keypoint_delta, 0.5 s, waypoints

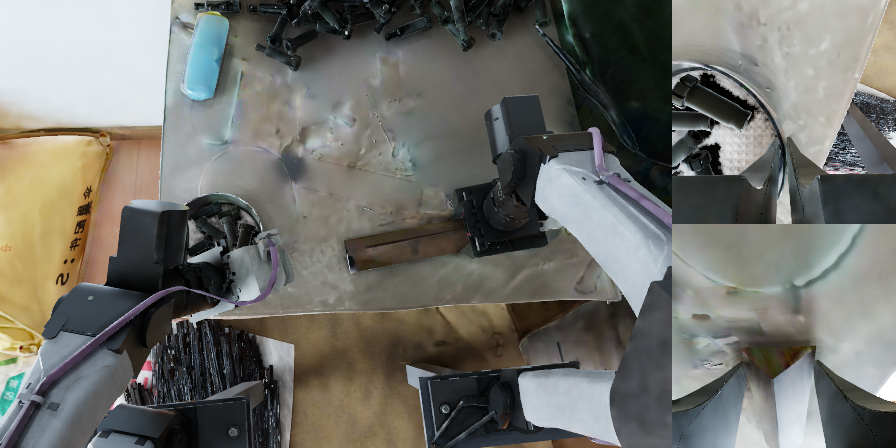R 192 688 156, 7 100 -3, 17 -5 -98, 51. L -142 661 79, 48 84 25, 32 10 -94, 5. Camera 704, 0 97 24, 100 0 0

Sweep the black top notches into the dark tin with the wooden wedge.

R506500515507497466493503546 L497518501504495503508497493
